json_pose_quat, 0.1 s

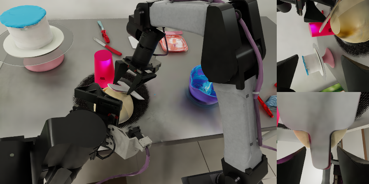R 327 -60 88, -30 38 -88, -79 -62 0, 62. L 225 22 158, 82 -43 -38, -33 17 -93, 87. Camera -15 -19 502, 59 -16 -79, -17 -98 8
{"right": {"position": [0.327, -0.060, 0.088], "rotation": [0.108, -0.871, 0.424, 0.225], "gripper": 0.062}, "left": {"position": [0.225, 0.022, 0.158], "rotation": [0.287, -0.429, 0.710, -0.479], "gripper": 0.087}}

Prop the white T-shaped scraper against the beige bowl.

{"right": {"position": [0.331, -0.070, 0.115], "rotation": [0.114, -0.873, 0.423, 0.215], "gripper": 0.069}, "left": {"position": [0.225, 0.022, 0.159]}}
